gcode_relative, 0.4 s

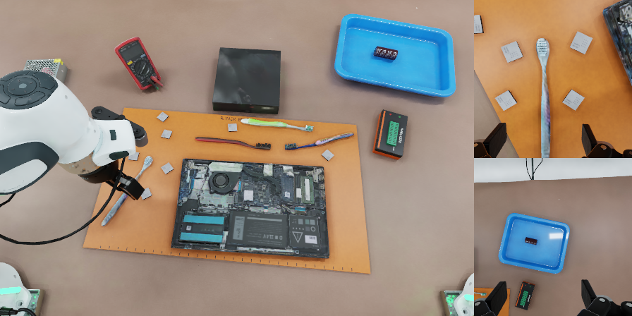R 608 -525 537, 19 -2 -98, -1 -100 2, 88. L 229 278 53, -1 0 -100, -46 -89 0, 87. Camera -8 8 709, 43 1 -90, 2 -100 0

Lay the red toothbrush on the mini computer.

T2 G91 G1 X0.0 Y-0.3 Z0.0 A0.0 B0.0 C0.0 S87.9
